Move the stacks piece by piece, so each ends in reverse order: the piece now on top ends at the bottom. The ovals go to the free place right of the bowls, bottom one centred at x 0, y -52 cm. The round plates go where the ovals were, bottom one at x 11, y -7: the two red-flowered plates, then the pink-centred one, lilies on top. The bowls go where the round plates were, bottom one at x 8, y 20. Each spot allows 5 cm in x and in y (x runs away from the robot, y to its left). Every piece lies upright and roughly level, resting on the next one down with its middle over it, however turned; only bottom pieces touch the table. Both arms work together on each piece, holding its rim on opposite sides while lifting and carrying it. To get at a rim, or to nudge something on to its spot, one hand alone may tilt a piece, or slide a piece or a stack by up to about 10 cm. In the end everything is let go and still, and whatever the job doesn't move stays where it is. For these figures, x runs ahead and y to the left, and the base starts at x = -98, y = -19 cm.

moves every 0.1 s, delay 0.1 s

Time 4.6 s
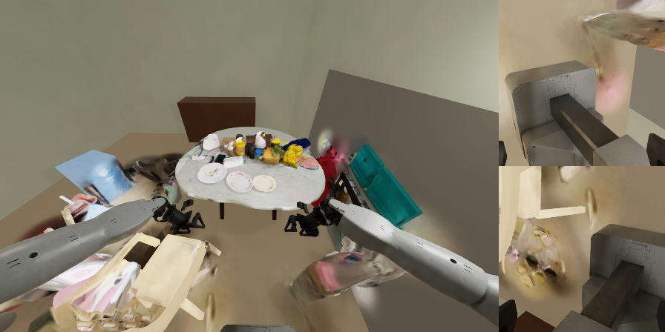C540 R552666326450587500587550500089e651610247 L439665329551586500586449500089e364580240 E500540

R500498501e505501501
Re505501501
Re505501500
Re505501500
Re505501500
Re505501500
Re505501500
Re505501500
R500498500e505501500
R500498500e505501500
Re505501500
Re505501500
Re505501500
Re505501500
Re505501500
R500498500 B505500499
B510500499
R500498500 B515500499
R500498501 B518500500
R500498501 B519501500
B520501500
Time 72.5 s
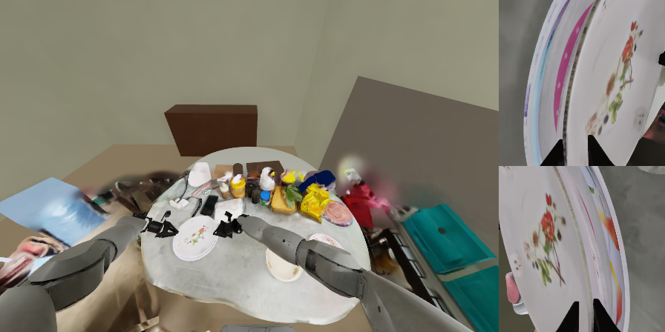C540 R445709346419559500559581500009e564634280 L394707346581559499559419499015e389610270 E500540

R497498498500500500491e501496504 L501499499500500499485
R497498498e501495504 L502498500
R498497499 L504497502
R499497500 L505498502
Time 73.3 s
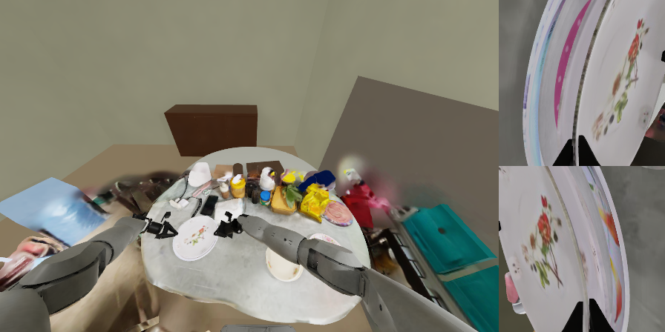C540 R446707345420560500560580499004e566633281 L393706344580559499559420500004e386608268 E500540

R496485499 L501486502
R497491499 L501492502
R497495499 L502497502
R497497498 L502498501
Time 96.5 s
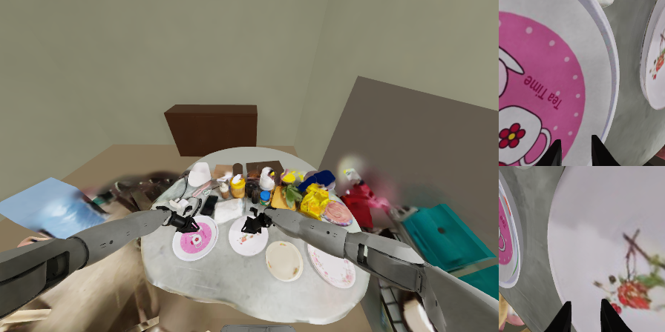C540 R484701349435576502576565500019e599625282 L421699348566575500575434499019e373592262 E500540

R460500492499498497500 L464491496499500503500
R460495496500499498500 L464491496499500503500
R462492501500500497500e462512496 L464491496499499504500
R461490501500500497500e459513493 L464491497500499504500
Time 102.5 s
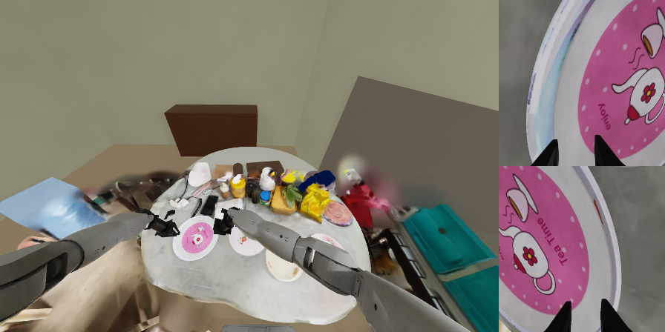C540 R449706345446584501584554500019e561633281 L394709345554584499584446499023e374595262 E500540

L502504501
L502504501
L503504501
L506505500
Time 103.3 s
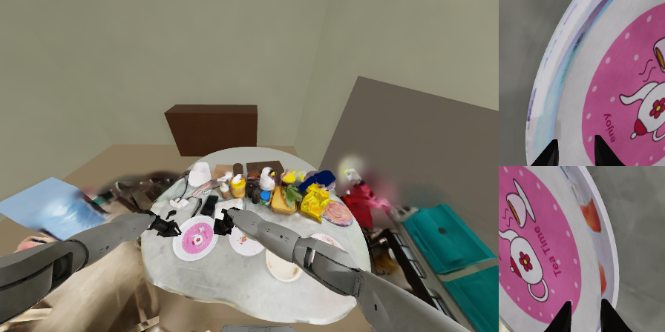C540 R449706345447585501585553500019e561633281 L395711346553585500585447500023e375596262 E500540

L506502499500500500477
L505502498500501499490
L501501499
hold
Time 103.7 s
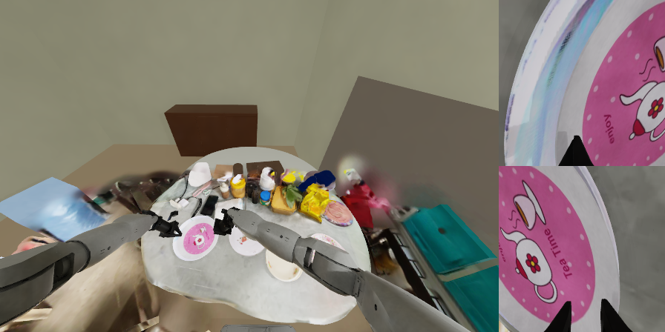C540 R449706345447585501585553500019e561633281 L398712346554584500584446500000e375597262 E500540

L498499500
R499500500 L493498500
R498502500 L489497499
R498502500 L491497499
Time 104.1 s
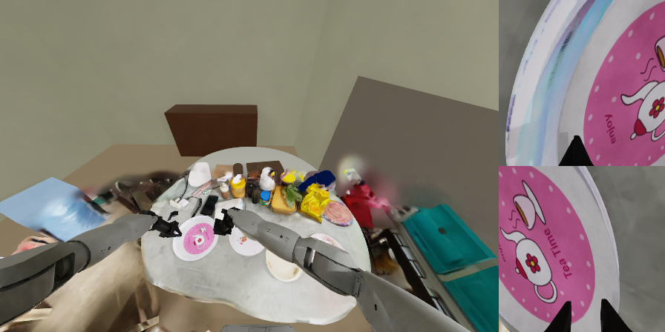C540 R449706345447585501585553500019e561633281 L396712345554584500584446499000e375597262 E500540

R498501500 L493497500
R497501500 L492497500
R497501500 L490497500
R498501499 L491497500
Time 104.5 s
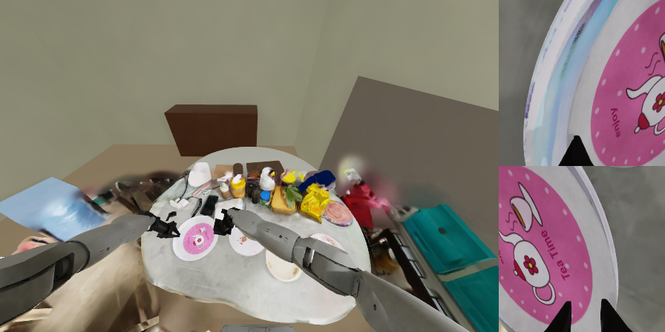C540 R449707345447585501585553500019e560633281 L395712345555584500584445499000e375597262 E500540

R497501499 L490498499
R497501500 L489497499
R498501499 L490498499
R498499500 L492498499
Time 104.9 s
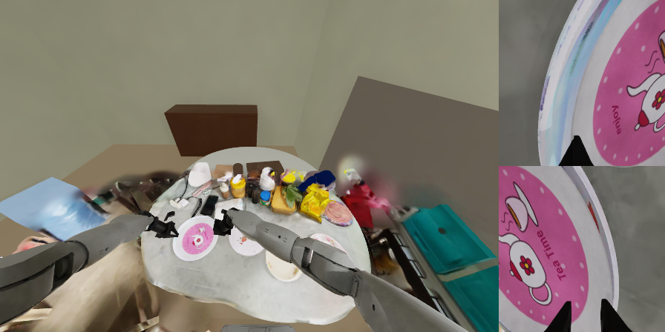C540 R448708345447585501585553500019e559633280 L392711344554584500584446499000e375596262 E500540

L497498500
L499498501
L500498501
L499498501
L500497501
L500497501
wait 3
L500491499500500500520
L499484498500500500520
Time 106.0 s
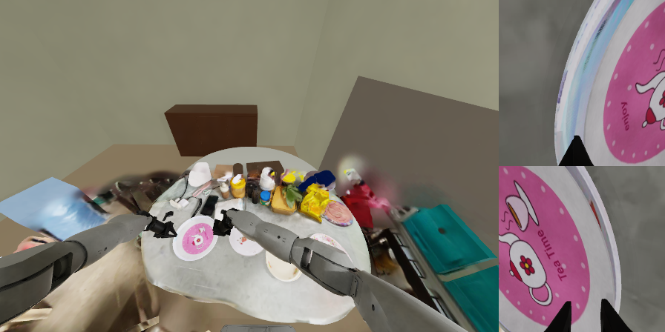C540 R448708345447585500585553500019e559633280 L391711344554584500584446499004e374595262 E500540

L497486499500500500516
L495487499
L498488499
L501488498
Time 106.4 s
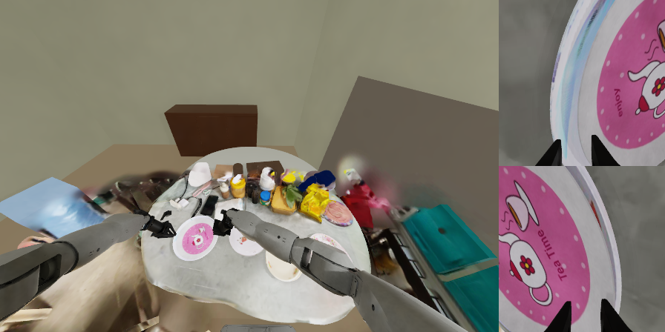C540 R448708345447585500585553500019e559633280 L390707343553585499585447499019e372593260 E500540

L500491500
L501497501
L503502501
L505504500
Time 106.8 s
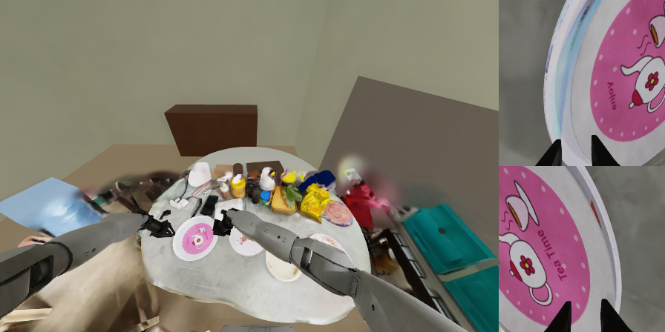C540 R448708345447585500585553500019e559633280 L389705343553585499585447499019e371592259 E500540

L505504501
L505504501
L504504500
L503503499
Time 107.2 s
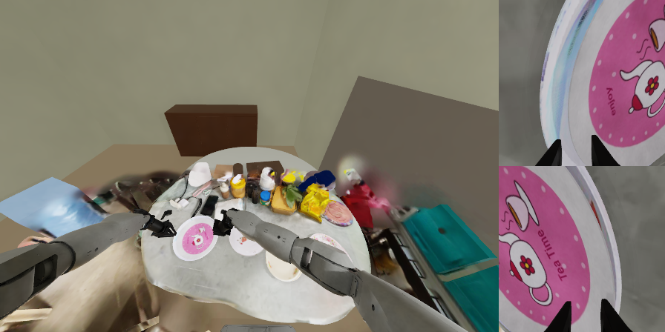C540 R448708345447585500585553500019e559633280 L391706343553585499585447499019e371592259 E500540

L502501500
hold
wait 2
R501498499 L502502500
R501497498 L504503500
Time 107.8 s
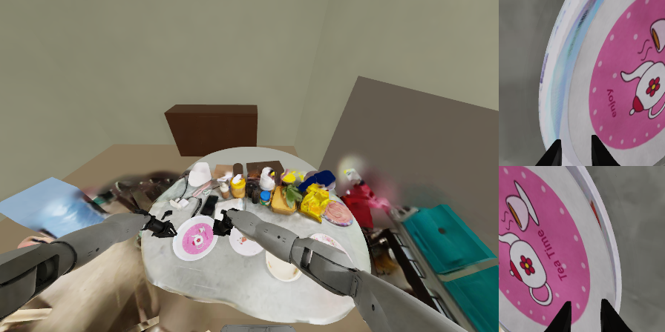C540 R448708345447585500585553500019e559633280 L391707343553585499585447499019e372593260 E500540

R502496498 L505504499
R502494497 L504504499
R503495497 L504504500
R505497498 L504504500
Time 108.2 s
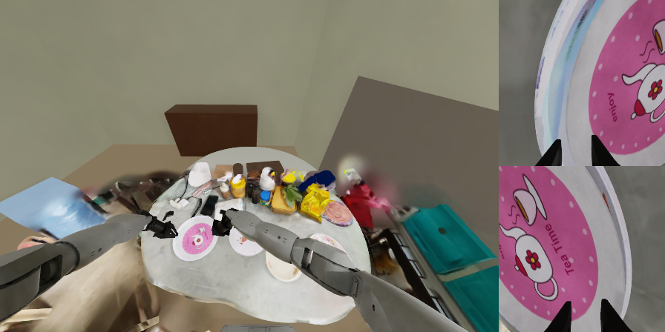C540 R447706344446584500584554502019e560633280 L392709343553585499585447499019e372594260 E500540

R505497498 L504504500
R503496498 L504504500
R502497499 L503504500
R502498500 L503503500
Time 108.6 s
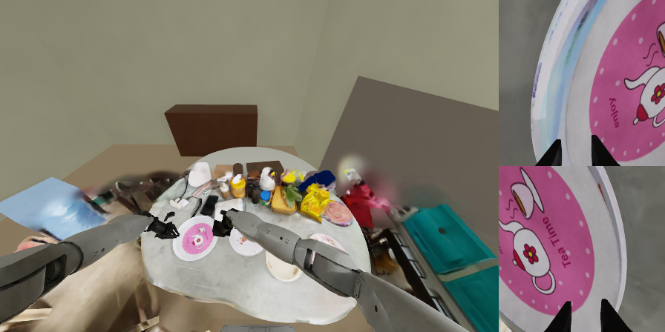C540 R448706343447585500585553502019e561634280 L394711343553585499585447499019e373595261 E500540

R502498501 L504503500
R502498501 L504504500
R502498501 L507504500
L509504499
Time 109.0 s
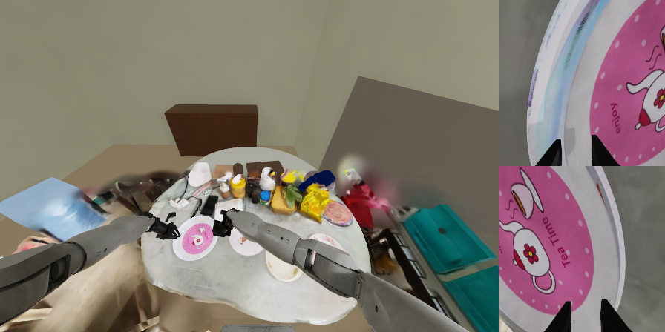C540 R448706343447585500585553501019e562634280 L395712343553585499585447499019e374596261 E500540

L509502499
L509502499
L506500500500500499481
L505499500500500499481
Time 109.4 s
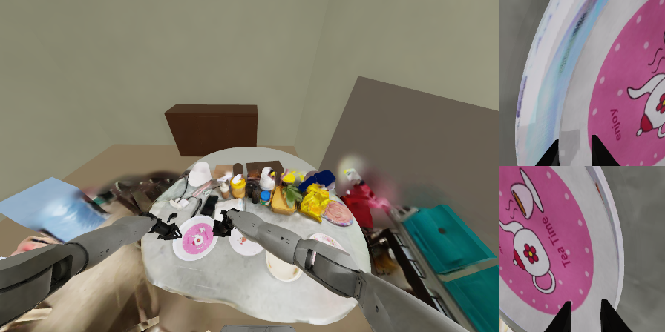C540 R448706343447585500585553501019e562634280 L396714343552585500585448499011e374597261 E500540

L505499500500500499490
L501501499499501501492
L501502498499501501492
L502501498500501501492
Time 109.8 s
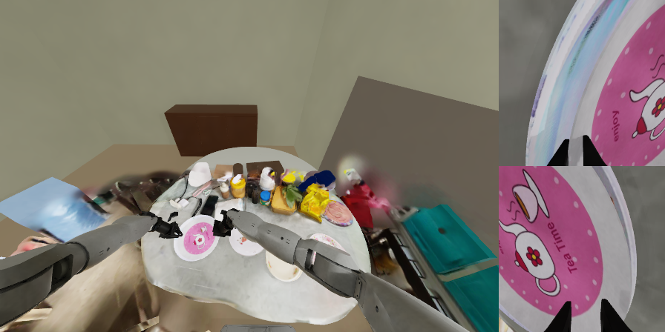C540 R449706343447585500585553501019e562634280 L398712345555584500584445500009e375597261 E500540

R498501500 L495499498
R497502500 L489498499
R497501499 L489498499
R497502499 L488497500
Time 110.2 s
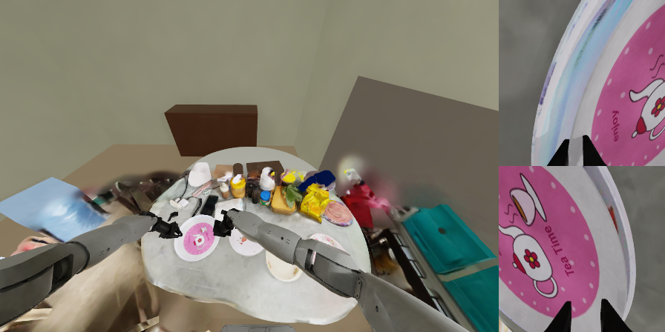C540 R449706343447585500585553500019e562634280 L397712344555584500584445499008e375597262 E500540

R495501499 L488496500
R496501499 L486496500
R496500499 L486496500
R497501499 L486496499
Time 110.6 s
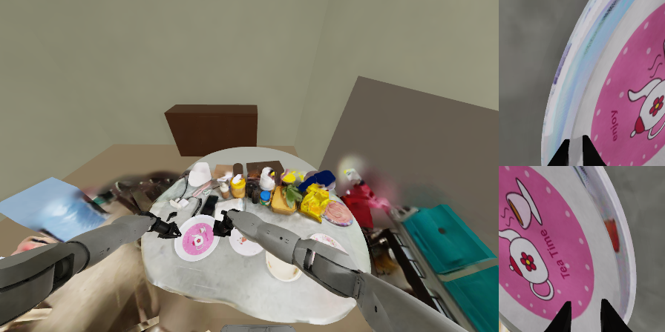C540 R448707344446584500584554500019e561634280 L396712344556583500583444499008e375597262 E500540

R497501499 L485496500
R496501498 L485496499
R496500498 L487497499
R497499498 L490498499
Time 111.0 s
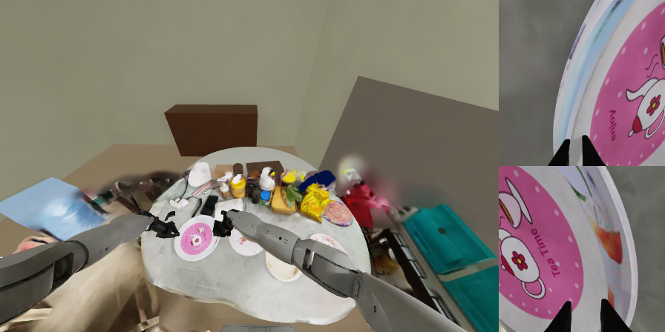C540 R448708344447585500585553500019e560634280 L394711345556583500583444499008e375596262 E500540

R498498499 L491498499
R498499499 L492499499
R498499499 L492499499
R498499499 L492498499
R498498499 L493499499
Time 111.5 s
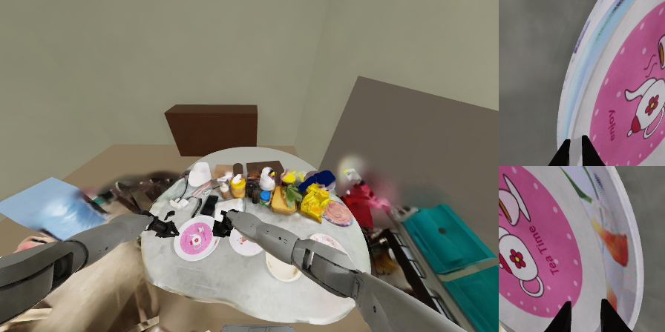C540 R448708343447585500585553500019e560634280 L393710345556583500583444499007e375596262 E500540

R499498499 L494499499
L495500499
L496500499
L497500499
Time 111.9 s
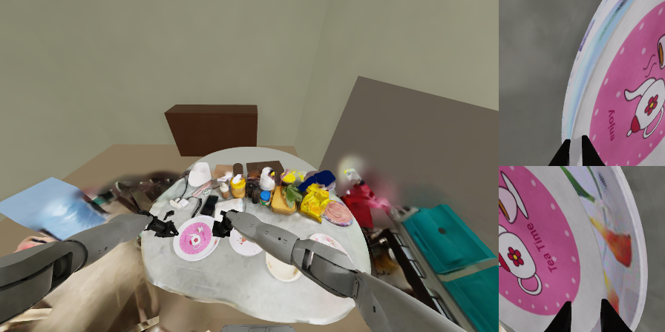C540 R447708343447585500585553500019e560634280 L392710345555583500583445499007e375596262 E500540

L498500499
L498500499
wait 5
R499500500500500500506
R498502500500500500506
R497503500
